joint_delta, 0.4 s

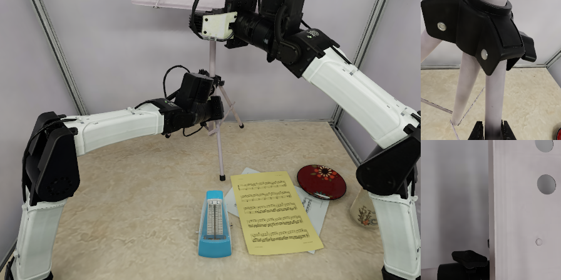R joints 43 120 144 -18 6 -86, 450 -11 534, 80 59 9, -3 -11 99, 3. L joints -46 121 108 -11 -21 -29, 473 -5 261, 84 -37 -39, -25 -91 32, 13. Camera -181 6 666, 77 1 -64, 0 -100 -1

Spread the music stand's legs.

R499493495542504497497 L506516504495521488487
